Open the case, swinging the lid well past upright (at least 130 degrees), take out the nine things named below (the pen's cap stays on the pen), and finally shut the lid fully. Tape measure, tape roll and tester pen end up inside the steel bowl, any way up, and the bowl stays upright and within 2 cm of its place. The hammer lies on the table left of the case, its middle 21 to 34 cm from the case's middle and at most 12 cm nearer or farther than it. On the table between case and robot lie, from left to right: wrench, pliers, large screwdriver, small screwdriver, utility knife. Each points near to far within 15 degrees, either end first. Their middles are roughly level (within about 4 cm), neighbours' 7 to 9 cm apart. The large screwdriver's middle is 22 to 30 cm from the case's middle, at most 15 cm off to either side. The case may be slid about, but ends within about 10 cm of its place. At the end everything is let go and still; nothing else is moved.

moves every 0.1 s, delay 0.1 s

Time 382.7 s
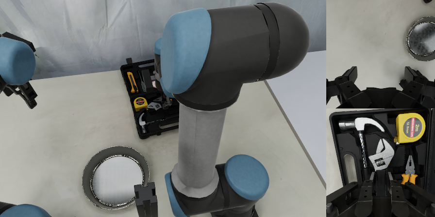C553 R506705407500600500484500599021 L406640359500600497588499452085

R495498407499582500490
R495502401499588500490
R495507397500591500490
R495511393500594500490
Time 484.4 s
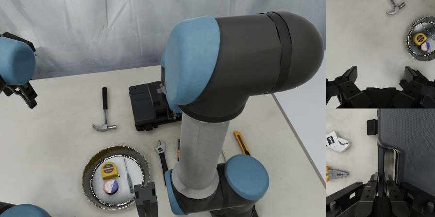C553 R512709396500600499475501597009 L406640359500600497588499452085

R501502499
R501501499
hold
hold
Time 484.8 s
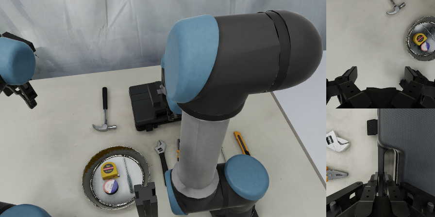C553 R512709395500600499475501597009 L406640359500600497588499452085

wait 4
R500500500500500500517
R500500500500500500517
R500500500500500500517
R500500500500500500517
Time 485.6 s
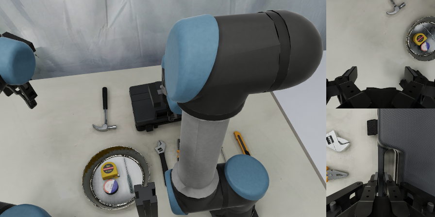C553 R512710395500600499475501597014 L406640359500600497588499452085

R500500500500500500507
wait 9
R500494500
R500487500
R500474500
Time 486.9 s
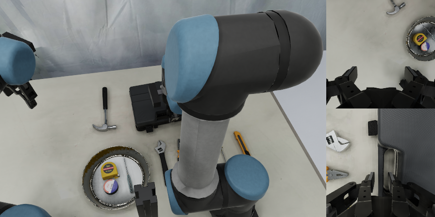C553 R512709395500600499475501597026 L406640359500600497588499452085

R500463501
R500443502
R500426502
R500417502
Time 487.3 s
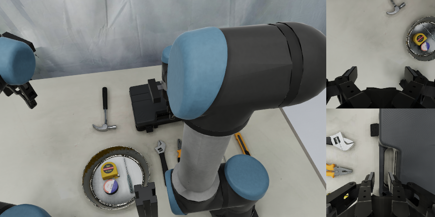C553 R512702395500600499475501597026 L406640359500600497588499452085

R500413501
R500426501
R500440500
R500460500
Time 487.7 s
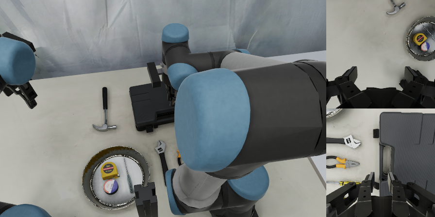C553 R512683395500600499475501597026 L406640359500600497588499452085

R500475500
R500486501
R500492501
R500495501
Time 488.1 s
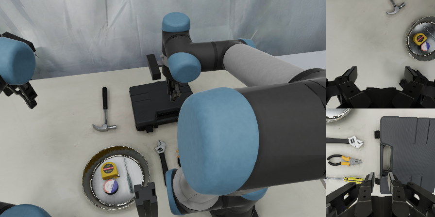C553 R512676395500600499475501597026 L406640359500600497588499452085

R500496501
R500498501
hold
hold
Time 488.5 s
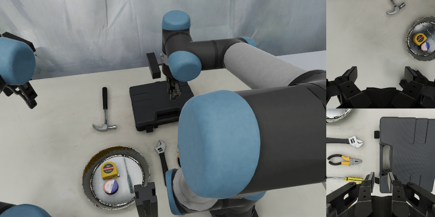C553 R512675395500600499475501597026 L406640359500600497588499452085

hold
hold
hold
hold
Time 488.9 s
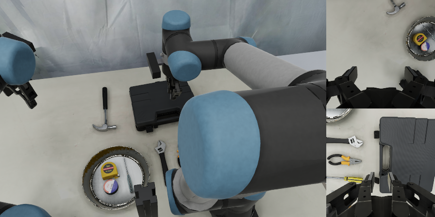C553 R512674395500600499475501597026 L406640359500600497588499452085

hold
hold
hold
hold
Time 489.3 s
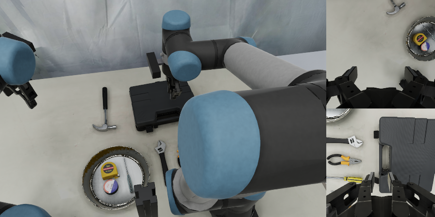C553 R512674396500600500475500597026 L406640359500600497588499452085

hold
hold
hold
hold
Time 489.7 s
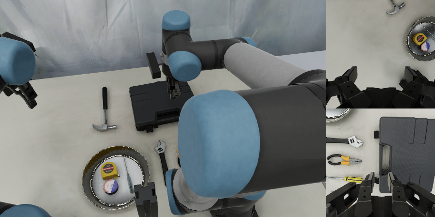C553 R512675396500600499475500597026 L406640359500600497588499452085

done
